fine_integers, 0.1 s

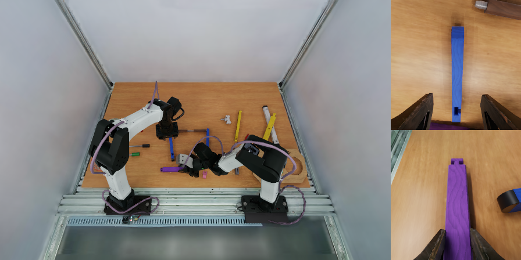R 163 78 19, -2 83 -56, 100 1 -1, 22. L 304 135 83, 0 0 -100, 17 -99 0, 45. Camera -107 4 858, 51 0 -86, 0 -100 0
16267,7790,1898,-16278,-16296,-8470,2193,30396,13455,8314,31297,2618,6,4542

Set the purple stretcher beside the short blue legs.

16304,7608,1581,-16403,-16355,-8405,5378,30430,13415,8220,31276,2570,25,4594
